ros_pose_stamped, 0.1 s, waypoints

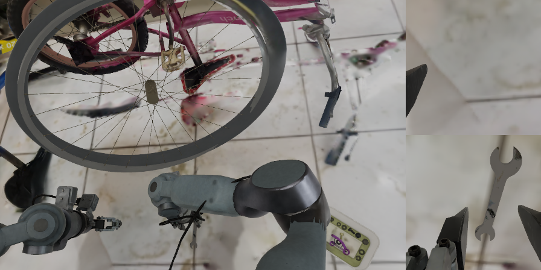R 300 6 38, -16 -3 -99, 21 -98 -1, 45. L 287 251 159, 17 0 -99, 0 -100 0, 101. Camera 159 -208 1068, 42 17 -89, 6 -99 -16
right_pose: {position: {x: 0.3002, y: 0.0060, z: 0.0384}, orientation: {x: 0.991, y: 0.104, z: -0.083, w: 0.005}}
right_gripper: {position: 0.0450}
left_pose: {position: {x: 0.2875, y: 0.2510, z: 0.1588}, orientation: {x: 0.996, y: 0.000, z: 0.085, w: 0.002}}
left_gripper: {position: 0.1013}

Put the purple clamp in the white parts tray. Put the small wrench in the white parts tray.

right_pose: {position: {x: 0.2988, y: 0.0065, z: 0.0374}, orientation: {x: 0.991, y: 0.106, z: -0.083, w: 0.005}}
right_gripper: {position: 0.0457}
left_pose: {position: {x: 0.2873, y: 0.2514, z: 0.1586}, orientation: {x: 0.996, y: -0.002, z: 0.086, w: 0.002}}
left_gripper: {position: 0.1014}
